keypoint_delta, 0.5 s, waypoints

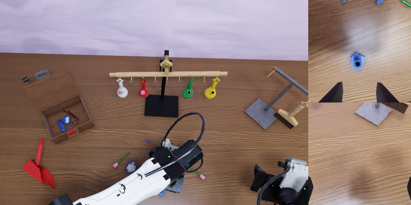R 360 665 131, 16 63 76, 98 0 -21, 96. L 48 744 121, 4 100 5, 97 -3 -24, 38. Camera 849, 2 88 47, 100 -2 0

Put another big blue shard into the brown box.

R501501499498497502498498502 L500514496491503485482499486
